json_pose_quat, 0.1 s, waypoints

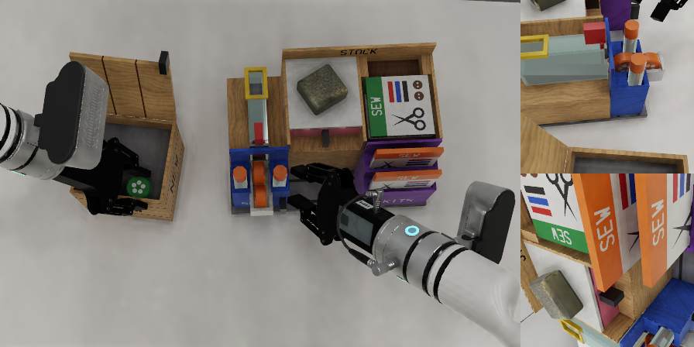R 375 -29 135, 52 64 -57, -76 4 -65, 31. L 374 170 102, -1 -51 -86, -100 0 0, 34. Camera 165 10 905, 28 1 -96, 5 -100 0
{"right": {"position": [0.375, -0.029, 0.135], "rotation": [0.463, -0.692, 0.553, -0.003], "gripper": 0.031}, "left": {"position": [0.374, 0.170, 0.102], "rotation": [0.187, 0.681, -0.683, 0.184], "gripper": 0.034}}

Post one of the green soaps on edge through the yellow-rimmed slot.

{"right": {"position": [0.376, -0.030, 0.136], "rotation": [0.450, -0.802, 0.377, -0.110], "gripper": 0.032}, "left": {"position": [0.376, 0.171, 0.100], "rotation": [0.184, 0.685, -0.681, 0.184], "gripper": 0.001}}
